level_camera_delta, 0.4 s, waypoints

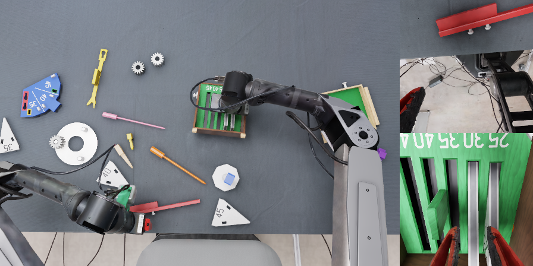R 70 929 172, -1 100 -3, 99 1 -11, 23. L -194 838 -150, 7 97 -25, 99 -9 -6, 98. Camera 995, -1 99 11, 100 1 0

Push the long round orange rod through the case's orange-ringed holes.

R501470502500500499501 L500501502499503499500
